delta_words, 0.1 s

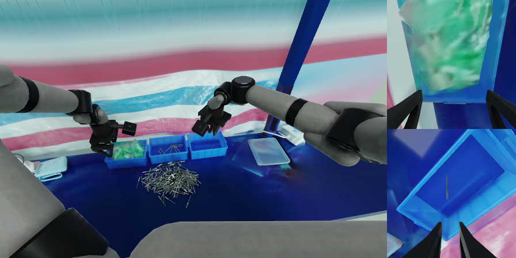R 74 527 502, 0 100 0, -80 0 60, 18. L -302 550 444, 1 100 0, 9 0 -100, 69. Base. Camera 618, 0 71 70, 100 0 0

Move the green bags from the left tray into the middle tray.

R up 1 tipaway 0 open 1 L left 1 away 2 tipaway 0 open 1
